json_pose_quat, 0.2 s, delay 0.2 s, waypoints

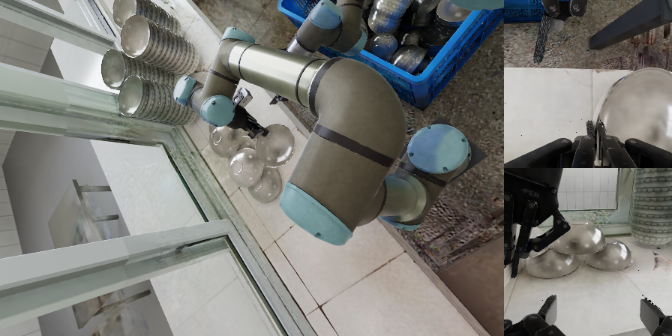R 480 492 78, 21 91 -36, 97 -23 -1, 88. L 379 585 92, -33 0 -95, -95 0 33, 5. Camera -61 319 879, 40 40 -83, -54 -63 -56
{"right": {"position": [0.480, 0.492, 0.078], "rotation": [0.353, -0.648, -0.510, -0.442], "gripper": 0.088}, "left": {"position": [0.379, 0.585, 0.092], "rotation": [0.118, 0.697, -0.698, -0.116], "gripper": 0.005}}

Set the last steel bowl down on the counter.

{"right": {"rotation": [0.353, -0.648, -0.511, -0.441]}, "left": {"position": [0.395, 0.564, 0.047], "rotation": [0.117, 0.695, -0.700, -0.115], "gripper": 0.000}}
